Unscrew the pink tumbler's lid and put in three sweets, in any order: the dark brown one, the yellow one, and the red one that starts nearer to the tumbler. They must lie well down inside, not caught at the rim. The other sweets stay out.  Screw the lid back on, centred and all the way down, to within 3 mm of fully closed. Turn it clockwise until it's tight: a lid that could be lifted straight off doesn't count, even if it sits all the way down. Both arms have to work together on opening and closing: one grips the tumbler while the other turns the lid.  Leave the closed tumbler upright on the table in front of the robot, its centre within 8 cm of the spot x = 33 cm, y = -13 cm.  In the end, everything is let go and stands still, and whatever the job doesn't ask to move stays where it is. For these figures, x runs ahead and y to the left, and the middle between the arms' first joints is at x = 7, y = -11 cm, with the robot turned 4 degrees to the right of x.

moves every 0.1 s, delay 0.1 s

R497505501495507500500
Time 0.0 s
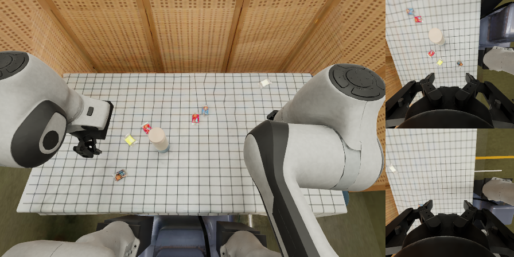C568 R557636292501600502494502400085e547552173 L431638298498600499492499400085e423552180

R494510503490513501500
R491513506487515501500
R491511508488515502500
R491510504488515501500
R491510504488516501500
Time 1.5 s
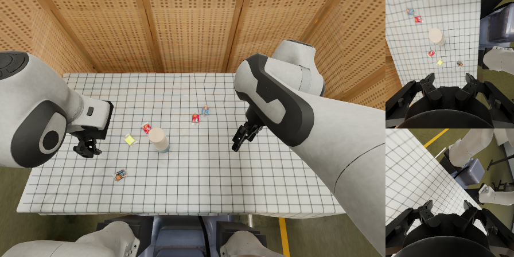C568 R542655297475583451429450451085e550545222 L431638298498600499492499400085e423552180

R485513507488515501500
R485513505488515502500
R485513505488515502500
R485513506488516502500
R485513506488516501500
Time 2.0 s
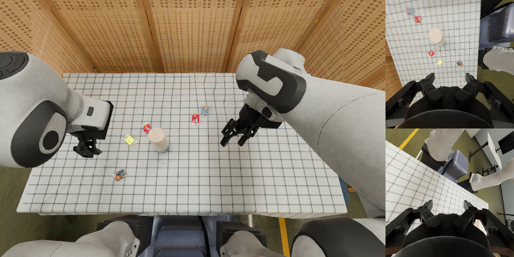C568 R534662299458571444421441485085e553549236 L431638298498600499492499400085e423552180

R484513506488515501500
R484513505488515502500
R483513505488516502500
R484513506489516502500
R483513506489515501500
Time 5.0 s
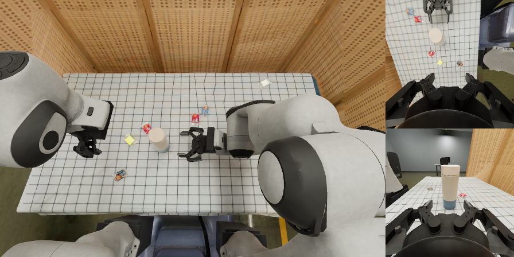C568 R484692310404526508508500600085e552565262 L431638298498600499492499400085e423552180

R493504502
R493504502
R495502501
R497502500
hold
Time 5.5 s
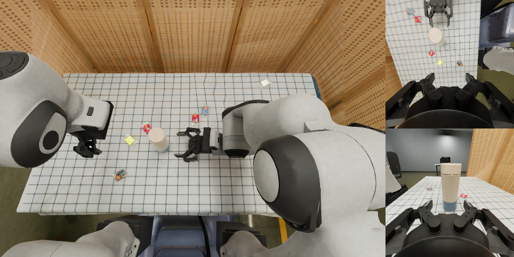C568 R481693310404526508508500600085e550566264 L431638298498600499492499400085e423552180

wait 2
R488505504
R476510507
R468511507
R473507505
R482502504
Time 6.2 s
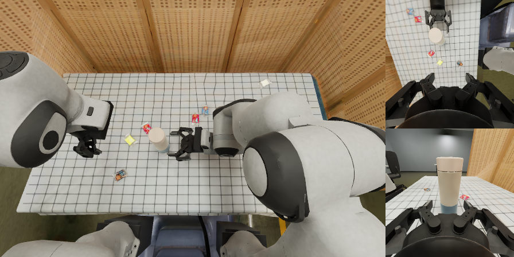C568 R473696312404526508508500600085e548569267 L431638298498600499492499400085e423552180

R491501503
R490502501
R490502501
R488501501
R490502502
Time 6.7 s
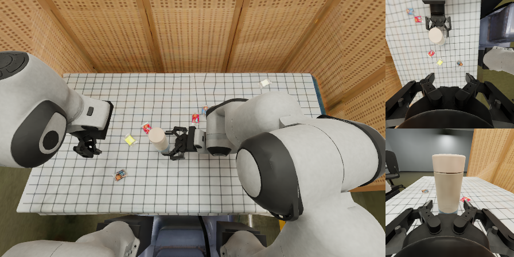C568 R466697313404526508508500600085e545570268 L431638298498600499492499400085e423552180

R492501502
R493501501
R492501501
R493501501
R496501501
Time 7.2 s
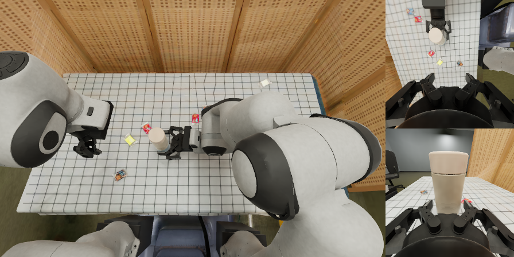C568 R462697313404526508508500600085e544571268 L431638298498600499492499400085e423552180

hold
hold
hold
R499501500499500500460
R498501500500500500460
R498500500500500500460 L512504496
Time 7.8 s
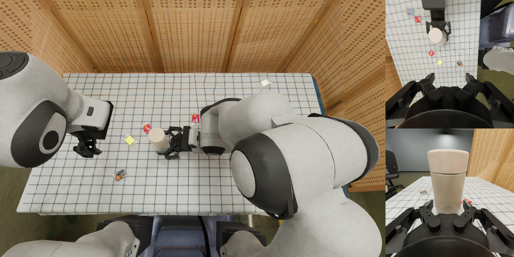C568 R461697313404526508509500600078e543571269 L431638298498600499492499400085e423552180

R499500500500500500460 L524507493500498500500
R500500500500500500460 L533510490
R501500500500500500460 L532509491501497500500
R505488494500500500460 L530509491501497499500
R510477487500500500460 L530509490500498499500
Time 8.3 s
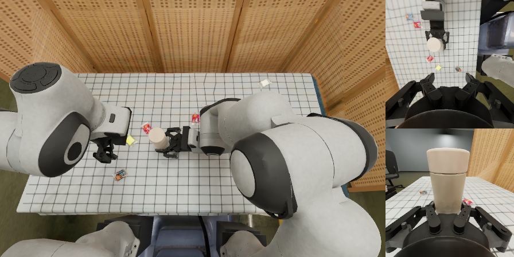C568 R461697313404526508509500600060e543571268 L443641294498600499496499400085e423553179

R517476478 L530509490500498499500
R519484475 L531509491500497500500
R519496473 L532510492
R520497474 L532511491500498500500
R520496474 L530510492501497499500
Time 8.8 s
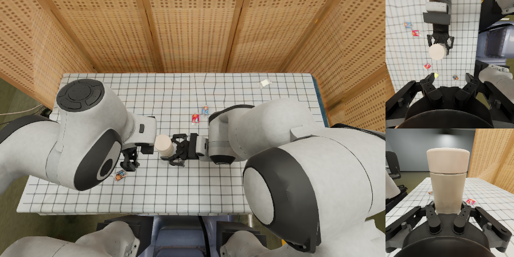C568 R469691302404526509509500600060e546563260 L459646289498600499499499400085e423553179

R520496473 L530509491501497499500
R519497474 L531510491
R519496474 L532511492499498500500
R520497474 L531512493500497500500
R520498473 L530512493500497500500
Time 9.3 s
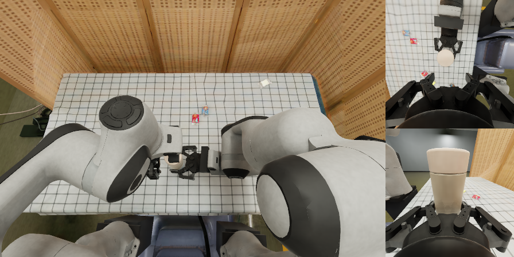C568 R478691291404526509509500600060e549559256 L473650285499600500503500400085e423551182

R516505479 L527513492
R510509487 L522513493500498499500
R505510492 L518511496
R502505495 L509506498
R502501498 L508506498
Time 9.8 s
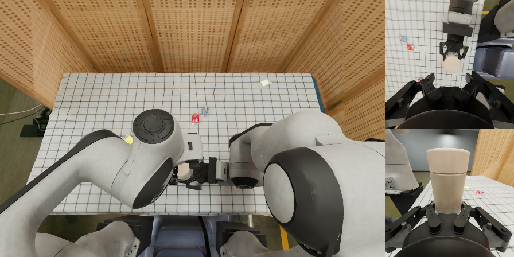C568 R486695281404526508509500600060e552561257 L485656281499600500507500400085e426549187

R501500499 L508506499500499500500
R501502499 L510508498
R501502498 L508506498
R501501499 L507504498500499499500
R501500499 L507504498
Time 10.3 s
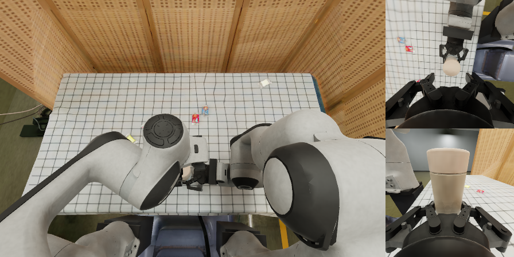C568 R486697281404526509509500600060e553562259 L489659281499600500508500400085e427548190

R501501499 L507506498
L506506499
L504503500
L502501500
hold
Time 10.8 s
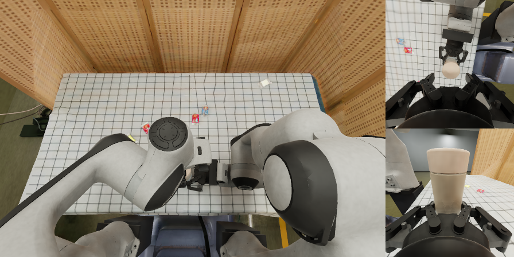C568 R487697280404526509509500600060e553563260 L491661280500600500508500400085e428548192

hold
hold
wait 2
L501510499
L501518498
L501522498
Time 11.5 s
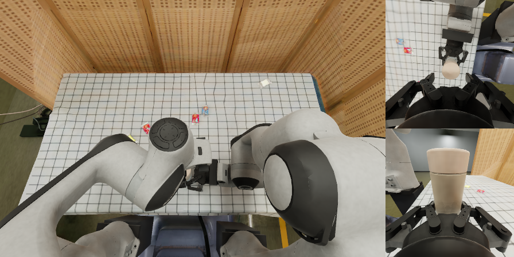C568 R487697280404526508509500600060e553563260 L491663280500600500508500400085e428547192

L501516500
L501510501500499500500
L500509500
L499509501
L499508501
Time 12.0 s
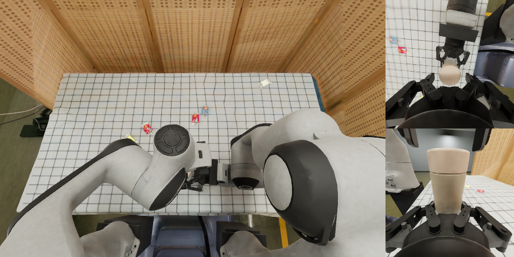C568 R487697280404526508509500600060e553563260 L491669279500600499509499400085e431546197

L499508501
L499508500
L500506500
L500503501
hold
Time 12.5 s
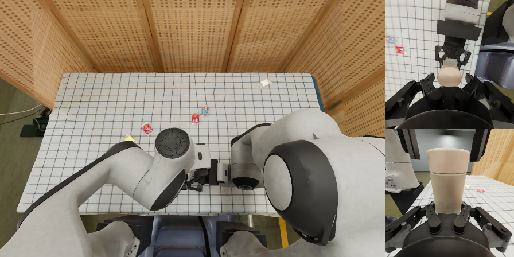C568 R487697280404526508509500600060e553563260 L491673279500600499509499400085e432546200

hold
hold
hold
L499500502500500500460
L499501502500500500460
L499500501500500500460
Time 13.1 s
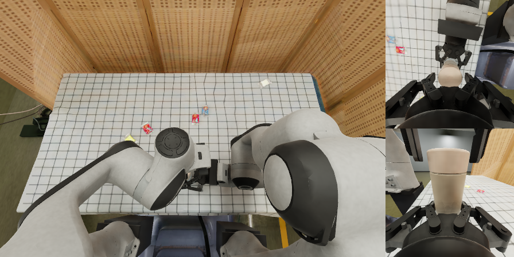C568 R487697280404526508509500600060e553562260 L491673279500600500509500400076e432546200

L500500500500500500460
L500499501500500500460
L499500501500500500460
L499500500500489500460
L499500500500477500460
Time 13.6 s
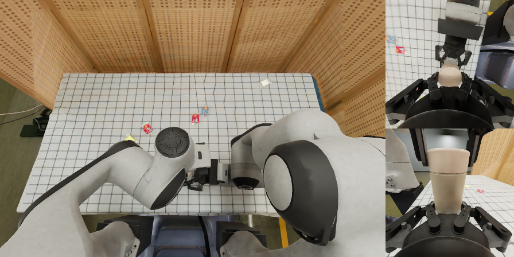C568 R487697281404526509509500600060e553562260 L491673280500600499512499401061e432546200

L499500500500473500490
L500500500500473500490
L500500500500474500490
L500500500501474501490
L500500500501473501490
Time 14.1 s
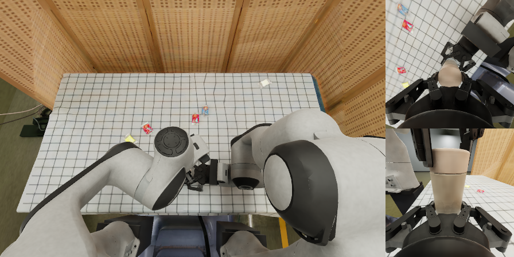C568 R487697280404526508509500600060e553562260 L491673280500600499557499418061e434546199

L500500500500473500490
L500500500500474500490
L500500500500474500490
L500500500500474500490
L500500500500474500490
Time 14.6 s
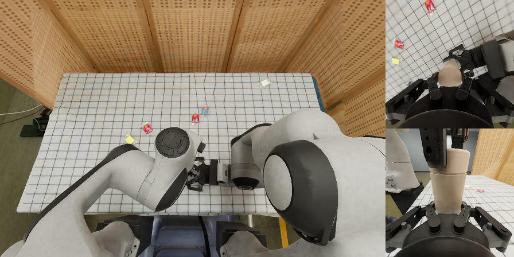C568 R487697280404526508509500600060e553563260 L491673280500600499589500455061e437547196

L500500500501473500490
L501500500501473500490
L501500500500485500490
L501500500500497500490
L500495500
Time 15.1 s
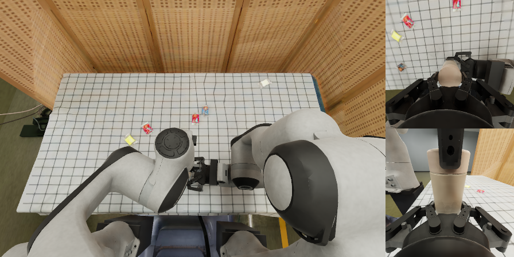C568 R487697280404526508509500600060e553562260 L491673280500600500600500492061e439548193

L501491500
L501487500
R501502500 L501486500
L501488500
L501488500
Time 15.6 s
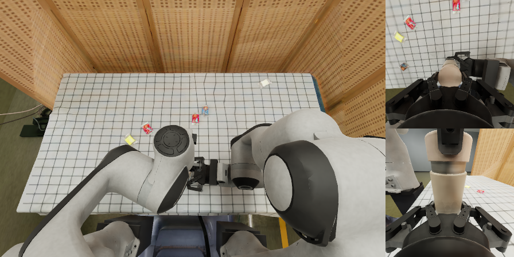C568 R486697280404526508508500600060e553562260 L491669280500600500600500492061e438549190

L501492500
L501496500e502503494
hold
hold
hold
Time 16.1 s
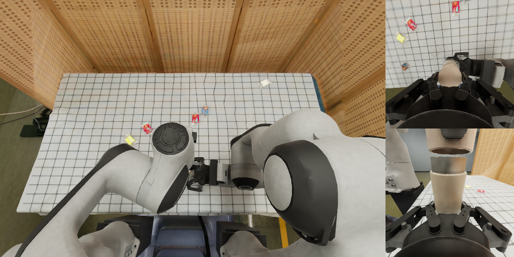C568 R486697280404526508508500600060e553563260 L491667280500600500600500492061e438550188

L500499498
hold
hold
hold
hold
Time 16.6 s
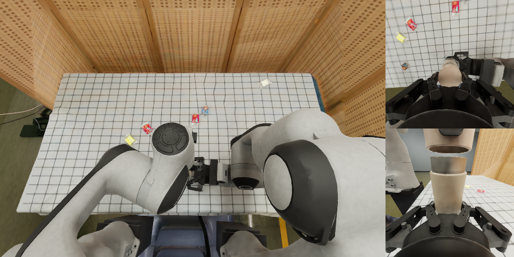C568 R487697280404526508508500600060e553563260 L491666280500600500600500492061e438550187

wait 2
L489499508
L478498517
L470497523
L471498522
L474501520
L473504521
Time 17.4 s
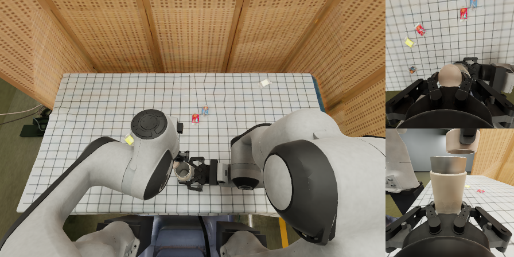C568 R487697280404526508509500600060e553562259 L480665288501600500600499492061e439550189

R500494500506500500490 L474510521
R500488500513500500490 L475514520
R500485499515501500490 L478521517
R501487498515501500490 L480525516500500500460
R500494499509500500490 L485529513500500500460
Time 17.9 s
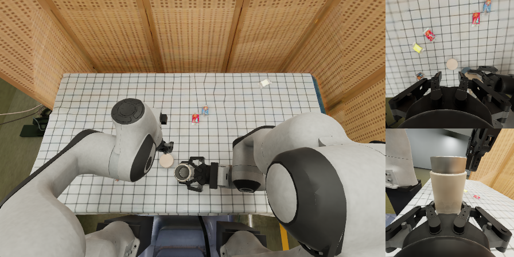C568 R487693281404524513509483598060e553560256 L467672297501600500600499492042e440547199

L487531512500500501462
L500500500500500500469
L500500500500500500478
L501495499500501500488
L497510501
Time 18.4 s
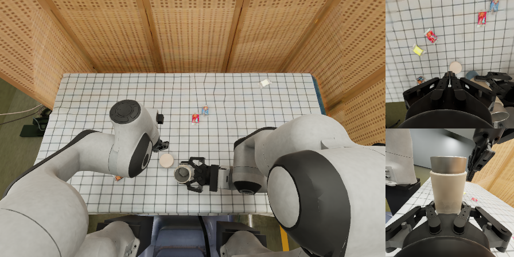C568 R486692281404523514509478597060e553559255 L464678299501600500600499492002e439546207

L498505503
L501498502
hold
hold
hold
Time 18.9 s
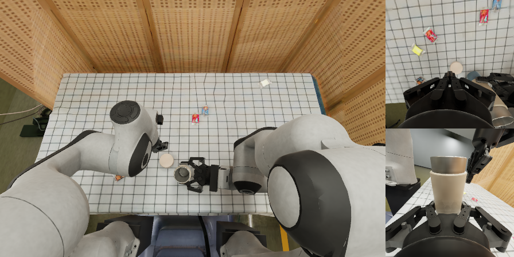C568 R486692280404523514509478597060e553559255 L463679299501600499600499491001e439546210

hold
L495506510500494500540
L490511520500489500540
L487516528500487500540
L488515528500487500540
